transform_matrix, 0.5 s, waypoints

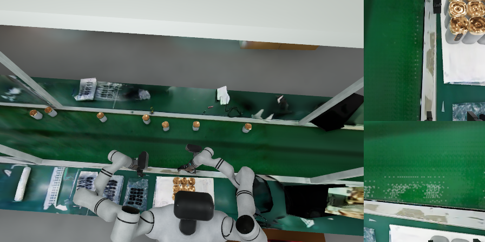R 284 19 114, -12 33 -94, 4 -94 -33, 63. L 265 274 159, 1 -26 -97, -100 -3 0, 58. Camera 67 44 1385, 41 1 -91, 7 -100 2
right matrix: 0.993 0.037 -0.116 0.284 0.074 -0.942 0.329 0.019 -0.097 -0.335 -0.937 0.114; gripper: 0.063
left matrix: 0.033 -0.999 0.007 0.265 -0.965 -0.034 -0.260 0.274 0.260 0.001 -0.966 0.159; gripper: 0.058

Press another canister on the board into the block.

right matrix: 0.998 0.043 0.042 0.306 0.040 -0.996 0.076 -0.122 0.045 -0.075 -0.996 0.140; gripper: 0.064
left matrix: 0.036 -0.999 0.005 0.265 -0.963 -0.036 -0.266 0.274 0.266 0.005 -0.964 0.159; gripper: 0.057
